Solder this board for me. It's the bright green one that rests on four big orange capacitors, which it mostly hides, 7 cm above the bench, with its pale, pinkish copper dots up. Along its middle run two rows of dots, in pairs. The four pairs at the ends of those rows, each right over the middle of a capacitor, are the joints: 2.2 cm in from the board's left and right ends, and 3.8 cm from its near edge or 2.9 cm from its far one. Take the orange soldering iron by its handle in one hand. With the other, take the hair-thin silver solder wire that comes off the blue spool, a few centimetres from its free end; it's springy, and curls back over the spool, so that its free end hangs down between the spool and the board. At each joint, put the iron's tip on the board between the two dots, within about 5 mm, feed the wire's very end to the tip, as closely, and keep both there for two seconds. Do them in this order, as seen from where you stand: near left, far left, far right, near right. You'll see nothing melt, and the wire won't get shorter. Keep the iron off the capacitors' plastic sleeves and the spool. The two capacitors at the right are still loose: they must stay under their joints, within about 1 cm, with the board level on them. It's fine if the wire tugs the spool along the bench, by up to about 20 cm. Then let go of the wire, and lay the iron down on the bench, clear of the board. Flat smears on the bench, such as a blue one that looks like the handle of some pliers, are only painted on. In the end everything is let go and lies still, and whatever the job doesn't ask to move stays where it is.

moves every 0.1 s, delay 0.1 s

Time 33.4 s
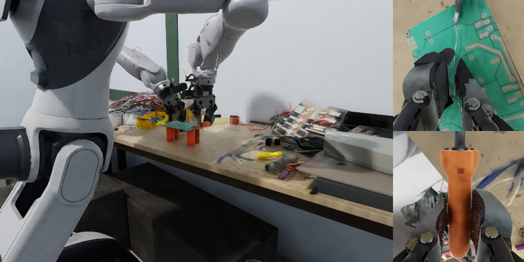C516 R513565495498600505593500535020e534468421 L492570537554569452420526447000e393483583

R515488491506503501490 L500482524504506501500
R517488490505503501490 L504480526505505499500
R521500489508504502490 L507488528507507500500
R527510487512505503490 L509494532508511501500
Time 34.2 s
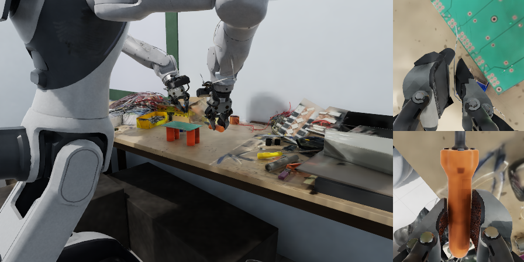C516 R528568488492595529596499529020e529470402 L496563556540579453408530473000e402476583

R520523487504504502490 L508502520507508501500
R519528490504502502490 L507508517507509501500
R520530490503502501490 L507509514507509501500
R511520493 L505506511505505501500
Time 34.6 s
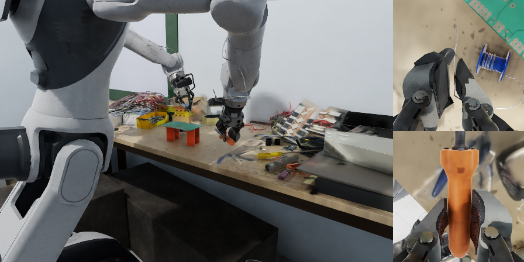C516 R535576485491593535597500525020e528472399 L498565563534583456406531486000e409474580

R506518496500501500490e499511502 L503510504504505501500e516497492
R505518499501501501490e500512503 L502516501504505501500e517499490
R504518498 L501517499504505501500
R504515499501500500490 L501514500503504501500
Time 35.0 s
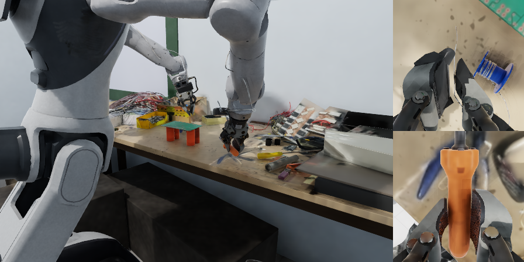C516 R538584483491593536597500524020e528476400 L499570564530586459405530495000e416474577

R503511500 L500512499502504501500
R502510498 L501509499502503500500
R502508499 L501507500502502500500
R502507499501500500490 L500507500502502501500
